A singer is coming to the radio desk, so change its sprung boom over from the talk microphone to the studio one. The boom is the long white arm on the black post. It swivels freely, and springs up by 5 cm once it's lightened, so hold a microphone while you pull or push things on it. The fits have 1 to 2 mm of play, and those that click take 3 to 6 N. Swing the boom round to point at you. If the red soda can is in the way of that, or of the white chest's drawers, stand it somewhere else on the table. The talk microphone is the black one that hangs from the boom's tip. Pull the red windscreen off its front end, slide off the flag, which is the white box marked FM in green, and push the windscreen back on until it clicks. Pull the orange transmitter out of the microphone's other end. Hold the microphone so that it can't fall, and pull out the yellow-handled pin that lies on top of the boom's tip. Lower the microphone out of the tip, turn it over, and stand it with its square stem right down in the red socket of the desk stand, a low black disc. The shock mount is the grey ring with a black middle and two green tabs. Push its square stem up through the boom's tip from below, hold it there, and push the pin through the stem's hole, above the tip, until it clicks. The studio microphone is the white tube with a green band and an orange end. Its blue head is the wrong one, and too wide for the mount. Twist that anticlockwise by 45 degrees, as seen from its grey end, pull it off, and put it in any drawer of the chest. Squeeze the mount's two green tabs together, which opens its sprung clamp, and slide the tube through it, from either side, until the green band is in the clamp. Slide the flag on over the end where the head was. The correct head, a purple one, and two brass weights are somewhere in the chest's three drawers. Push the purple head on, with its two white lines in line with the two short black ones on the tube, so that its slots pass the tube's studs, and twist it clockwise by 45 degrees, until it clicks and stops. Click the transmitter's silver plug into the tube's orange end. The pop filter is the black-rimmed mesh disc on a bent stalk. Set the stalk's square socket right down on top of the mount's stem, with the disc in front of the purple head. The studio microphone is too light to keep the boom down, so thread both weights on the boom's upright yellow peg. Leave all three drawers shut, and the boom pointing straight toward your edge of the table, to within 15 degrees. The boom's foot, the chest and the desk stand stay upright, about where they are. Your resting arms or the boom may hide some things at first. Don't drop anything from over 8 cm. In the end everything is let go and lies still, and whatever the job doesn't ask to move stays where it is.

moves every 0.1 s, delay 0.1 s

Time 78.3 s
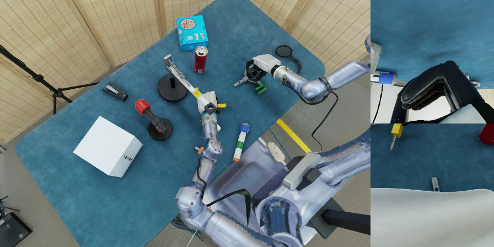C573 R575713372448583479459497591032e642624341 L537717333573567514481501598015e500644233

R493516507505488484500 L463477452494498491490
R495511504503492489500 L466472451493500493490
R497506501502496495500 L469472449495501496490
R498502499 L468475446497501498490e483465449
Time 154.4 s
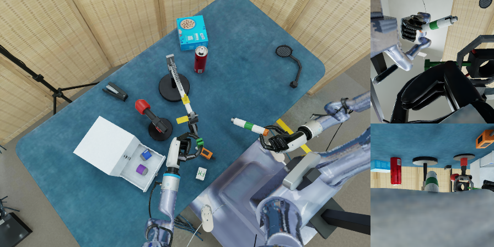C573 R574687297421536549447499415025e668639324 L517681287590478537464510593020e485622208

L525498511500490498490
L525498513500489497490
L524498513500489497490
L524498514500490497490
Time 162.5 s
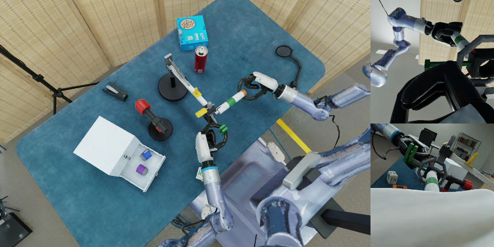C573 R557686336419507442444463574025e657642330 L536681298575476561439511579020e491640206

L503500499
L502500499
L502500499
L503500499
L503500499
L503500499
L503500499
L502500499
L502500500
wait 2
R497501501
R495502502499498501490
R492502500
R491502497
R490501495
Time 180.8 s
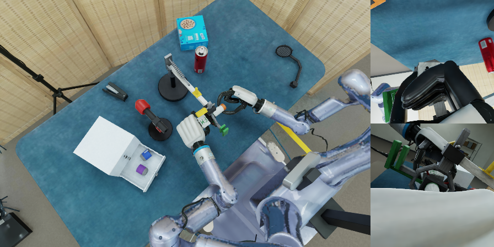C573 R536688321419505441444463574025e644654325 L518691308559559556439486578045e489633220

L499500500500500500522
L499500499500500500506
L496500496
L492501493
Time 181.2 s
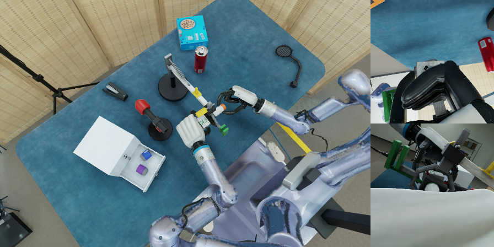C573 R536688321419505441444463574025e644654325 L517690308558558556439485578060e488631219

L483503487496501501500
L476503482493501503500
L474500482484503507500
L478498483476506510500
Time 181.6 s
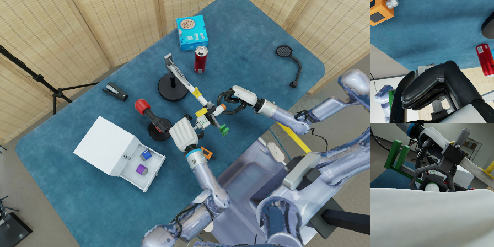C573 R536688321419505441444463574025e644654325 L508691302556568547441493581060e486619217

L483491485475510510496
L485492481474512508500
L484494478475516507500
L481497476477519507500
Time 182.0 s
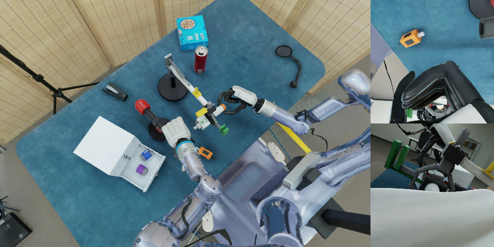C573 R536688321419505441444463574025e644654325 L502689294550586507457517589060e488592222

L475502475482522507494
L472507475486524507494
L464514474489526509495
L459519474492527509500
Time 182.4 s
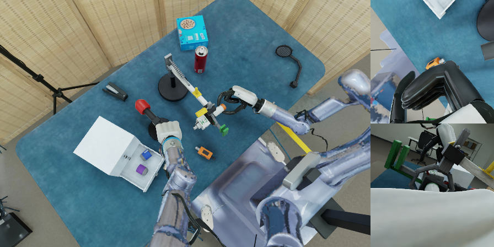C573 R536688321419505441444463574025e644654325 L490691285534590472488533593056e491584218

L456523474495527510500
L457524474498527510500
L463525475500526511500
L467527475502525511500
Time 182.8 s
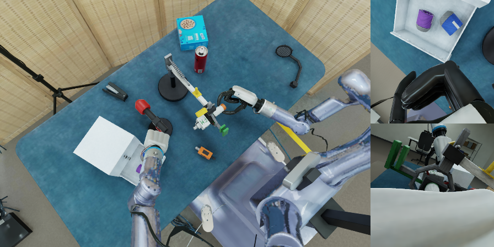C573 R536688321419505441444463574025e644654325 L472700276502592461520538590054e486599204

L477528478504525511500
L483529479505523511500
L492523485504517508500
L496517489503511505500
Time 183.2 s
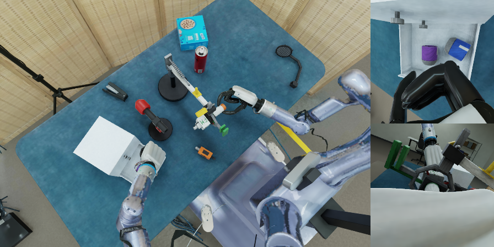C573 R536688321419505441444463574025e644654325 L464711268473592471544538581054e486615192

L499508495501505502500
L501504495
L500501498
L500501498
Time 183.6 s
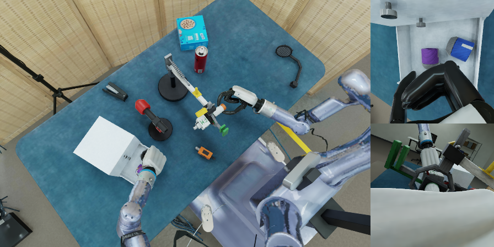C573 R536688321419505441444463574025e644654325 L463713267470592473547538580054e487621191

L500501498
L500501498
L500501498
L500501498
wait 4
L496507499
L491514499
L488519501
L487520502
L490516501
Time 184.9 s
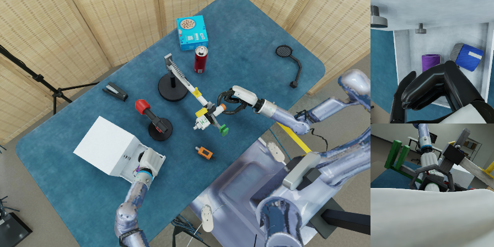C573 R536688321419505441444463574025e644654325 L458720266470591473547539579054e488626193

L493511501
L497505502501499499460
L500502502501499500460
L501501502501500500471
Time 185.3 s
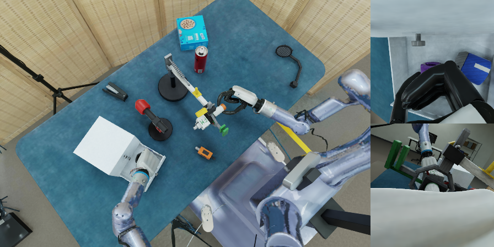C573 R536688321419505441444463574025e644654325 L456723266471592473546538580035e488630195

L500500501500500500471
L500500500500500500471
hold
L500496501
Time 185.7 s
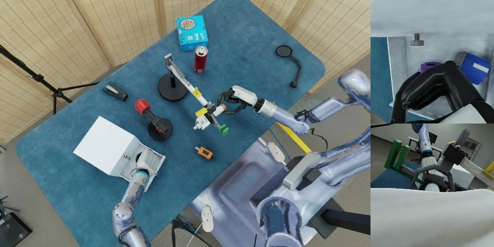C573 R536688321419505441444463574025e644654325 L456723267471592473546538580035e488629195

L500492501
L500480500
L500470500
L501467501503503505490
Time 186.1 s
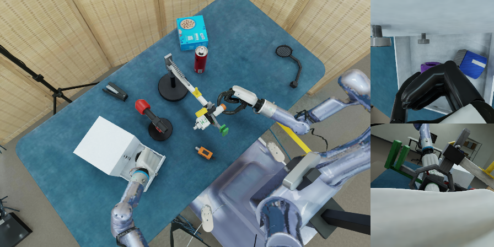C573 R536688321419505441444463574025e644654325 L457715267471592473546538580035e488625192

L503468502505505510490
L507476502508509517490
L509481505511512523490
L513485503511512524490
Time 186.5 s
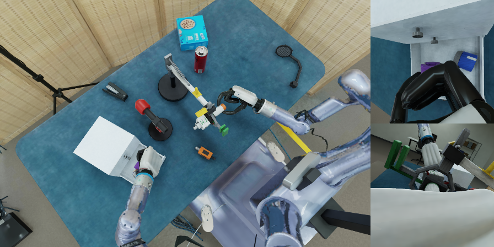C573 R536688321419505441444463574025e644654325 L459705268447584488548541578035e491621182

L513484505511512525490
L513485505509511525490
L513486506508510525490
L514486507506510526490
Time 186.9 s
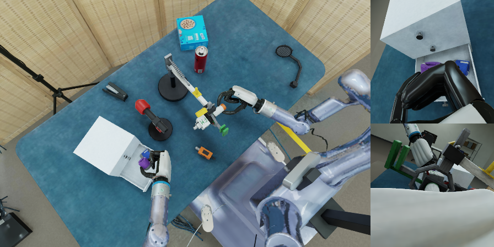C573 R536688321419505441444463574025e644654325 L464698270419557511545550574035e499626171

L515486507504510527490
L517486509501511527490
L518487510500511527490
L519486513496513527490
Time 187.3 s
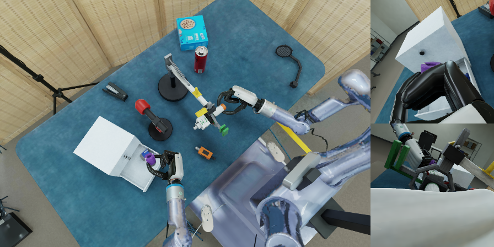C573 R536688321419505441444463574025e644654325 L471693274406521527534564569035e499627172

L521489514493512525490e464470545
L521492514489513522490
L524495515485514519490
L524496517482515515490
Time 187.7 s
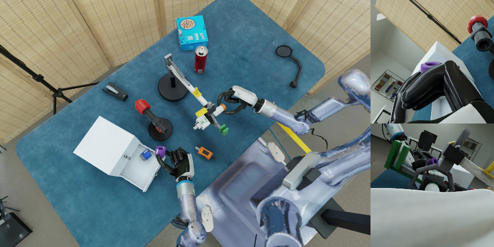C573 R536688321419505441444463574025e644654325 L480690280411494546520584551035e488614190

L525498518480516512490
L525499519480518509490
L525500519479520507490
L525501519479522504490
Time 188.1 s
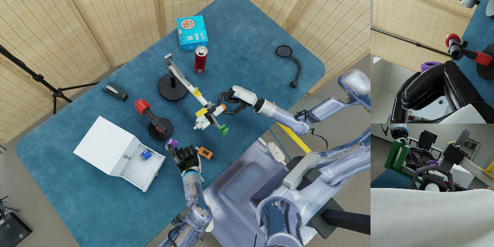C573 R536688321419505441444463574025e644654325 L491690287427500569517597518035e487596215

L525501519479522501490
L523501519482520500490
L524501520486518499490
L518501514492510499490
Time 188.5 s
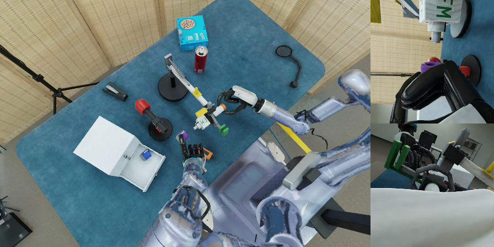C573 R536688321419505441444463574025e644654325 L501691295450520584517598487035e497580233

L513500508497504500490
L507501502
L503501501
hold
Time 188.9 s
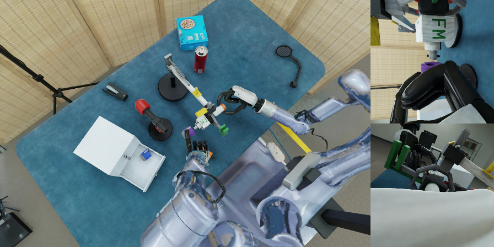C573 R536688321419505441444463574025e644654325 L504691297453522585517597484035e501578238

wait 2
L502501502501499500490
L503501504501498501490
L507501505
L509500505
